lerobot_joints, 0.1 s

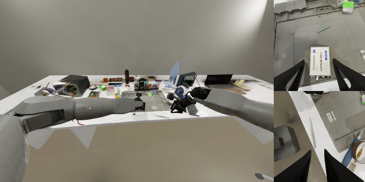R joints -80 -66 90 107 -49 -44 41, 570 -208 84, 18 47 -87, 93 -36 0, 33. L joints 84 37 -103 -101 123 13 -59, 667 48 22, 64 -4 -76, -11 -99 -4, 74. Torso joints -502. Base. Camera 152 61 557, 81 0 -58, 0 -100 1
{"right_j1.pos": -80.5, "right_j2.pos": -66.4, "right_j3.pos": 89.7, "right_j4.pos": 106.9, "right_j5.pos": -48.6, "right_j6.pos": -44.5, "right_j7.pos": 40.8, "right_grip.pos": 36, "left_j1.pos": 83.6, "left_j2.pos": 36.8, "left_j3.pos": -103.3, "left_j4.pos": -100.7, "left_j5.pos": 122.8, "left_j6.pos": 12.9, "left_j7.pos": -59.2, "left_grip.pos": 82, "t1.pos": -502.4, "forward.pos": 0.0, "left.pos": 0.0, "turn_left.pos": 0.0}

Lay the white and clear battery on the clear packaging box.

{"right_j1.pos": -80.5, "right_j2.pos": -66.4, "right_j3.pos": 89.7, "right_j4.pos": 106.9, "right_j5.pos": -48.6, "right_j6.pos": -44.5, "right_j7.pos": 40.8, "right_grip.pos": 37, "left_j1.pos": 83.6, "left_j2.pos": 36.8, "left_j3.pos": -103.3, "left_j4.pos": -100.4, "left_j5.pos": 122.5, "left_j6.pos": 12.6, "left_j7.pos": -59.0, "left_grip.pos": 84, "t1.pos": -502.4, "forward.pos": 0.0, "left.pos": 0.0, "turn_left.pos": 0.0}
